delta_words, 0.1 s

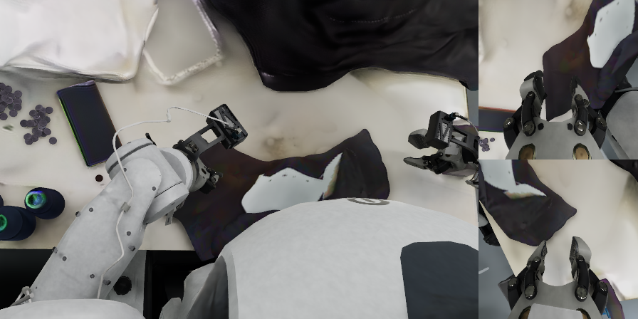R 605 770 180, -53 84 12, 37 10 92, 46. L 146 774 132, 50 83 26, 60 -11 -80, 48. Camera 858, 26 95 18, 96 -26 0

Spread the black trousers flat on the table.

R left 4 down 2 away 10 tipnear 1 cw 1 open 1 L left 4 down 5 away 7 tipaway 0 open 1
